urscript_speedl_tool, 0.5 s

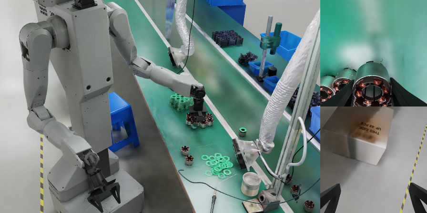R -212 1161 953, 47 59 -65, -71 -18 -68, 89. L 222 1232 1646, -1 100 1, -100 -1 -9, 44. Base. Camera 1317, 0 56 83, 100 0 0

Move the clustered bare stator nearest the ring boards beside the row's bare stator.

speedl(in_tool([0.000, 0.000, 0.000, 0.00, 0.00, 0.00]), a=5) # right
rq_move(3) # right
speedl(in_tool([0.079, 0.087, 0.007, 0.02, -0.01, -0.17]), a=5) # left
rq_move(164) # left
set_base([0.000, 0.000, 0.000])
